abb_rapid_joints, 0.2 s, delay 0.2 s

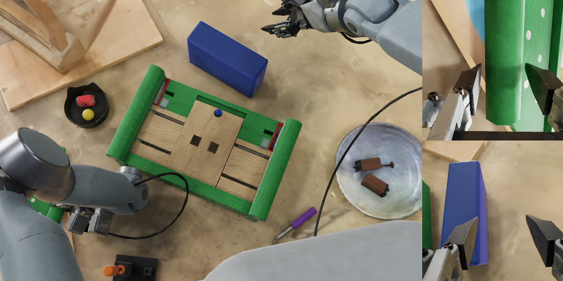R joints 3 44 -65 65 66 -16 -22, 654 -204 251, 47 48 -74, 71 -71 -1, 52. L joints -1 -70 123 -71 44 -15 63, 330 429 40, 12 72 -68, 35 61 71, 45. Camera 109 56 1221, 26 -5 -96, -20 -98 0
T_ROB_R: MoveAbsJ [3.5,44.2,-65.0,65.0,66.1,-16.4,-22.5], vmax, fine, tool0;
T_ROB_R: g_MoveTo 52.1;
T_ROB_L: MoveAbsJ [-1.0,-70.3,123.5,-71.3,43.7,-15.4,63.3], vmax, fine, tool0;
T_ROB_L: g_MoveTo 45.1;

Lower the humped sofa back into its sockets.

T_ROB_R: g_MoveTo 51.9;
T_ROB_L: MoveAbsJ [-0.7,-70.6,123.4,-70.7,43.2,-16.0,63.3], vmax, fine, tool0;
T_ROB_L: g_MoveTo 21.6;
